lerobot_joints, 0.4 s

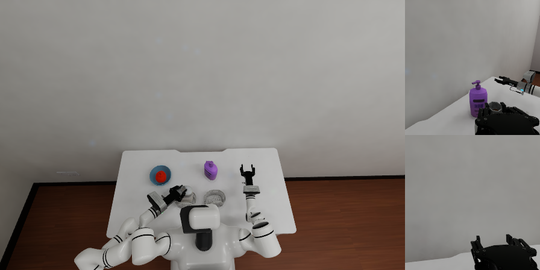R joints 24 119 -7 8 -64 -73 5, 481 -320 139, 100 -5 2, -5 -100 -4, 62. L joints 14 -72 132 121 12 9 -44, 297 103 283, 65 -69 -31, -73 -68 -2, 30. Camera -105 20 1464, 54 -3 -84, -5 -100 1
{"right_j1.pos": 24.0, "right_j2.pos": 118.7, "right_j3.pos": -6.8, "right_j4.pos": 7.7, "right_j5.pos": -64.1, "right_j6.pos": -73.0, "right_j7.pos": 5.2, "right_grip.pos": 100, "left_j1.pos": 14.3, "left_j2.pos": -72.2, "left_j3.pos": 131.9, "left_j4.pos": 121.4, "left_j5.pos": 11.6, "left_j6.pos": 9.1, "left_j7.pos": -44.2, "left_grip.pos": 48}

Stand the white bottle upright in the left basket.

{"right_j1.pos": 24.0, "right_j2.pos": 118.7, "right_j3.pos": -6.8, "right_j4.pos": 7.7, "right_j5.pos": -64.1, "right_j6.pos": -73.0, "right_j7.pos": 5.2, "right_grip.pos": 100, "left_j1.pos": 14.0, "left_j2.pos": -84.3, "left_j3.pos": 134.4, "left_j4.pos": 102.2, "left_j5.pos": 14.9, "left_j6.pos": 19.9, "left_j7.pos": -38.4, "left_grip.pos": 0}
